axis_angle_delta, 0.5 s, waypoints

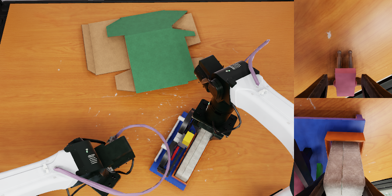R 217 -153 82, -22 15 -96, -52 -86 -1, 36. L 100 132 30, -1 1 -100, -61 -79 0, 40. Camera -7 -6 850, 40 2 -92, 0 -100 -2

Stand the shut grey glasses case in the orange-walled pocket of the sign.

right position: 0.0 -0.2 -0.4; rotation: -0.85 -0.32 0.41 0.9; gripper: 5.1
left position: 0.0 0.0 0.0; rotation: -0.77 -0.23 0.60 0.2; gripper: 2.2
